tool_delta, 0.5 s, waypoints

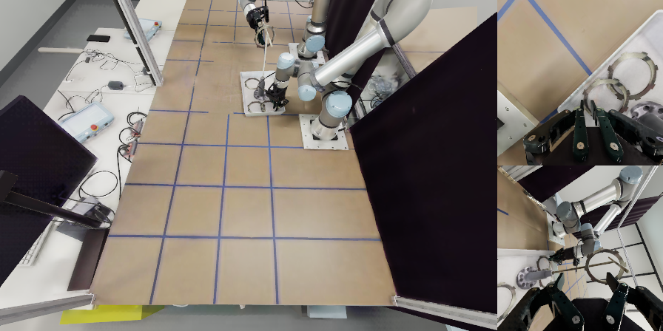R 98 618 1120, 33 18 -93, -18 -95 -25, 88. L 194 880 868, 0 100 0, -77 0 63, 18. Camera 914, 3 88 47, 100 -3 0

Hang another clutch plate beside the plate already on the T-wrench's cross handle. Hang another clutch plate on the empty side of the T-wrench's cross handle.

R503491465500500500499 L500500500500500500499
